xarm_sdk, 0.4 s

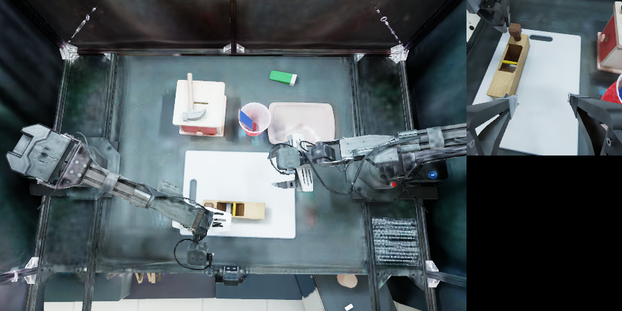R -27 -116 154, -9 67 -73, 99 14 0, 61. L -155 68 95, 0 -2 -100, -4 -100 2, 11. Camera -176 -12 974, 23 1 -97, 1 -100 -1
right.set_servo_cartesian([-26.7, -116.2, 154.3, 179.9, -42.7, 98.1])
right.set_gripper_position(841)
left.set_servo_cartesian([-154.9, 68.3, 94.6, 179.0, 0.2, -2.5])
left.set_gripper_position(157)

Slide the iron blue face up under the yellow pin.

left.set_gripper_position(104)
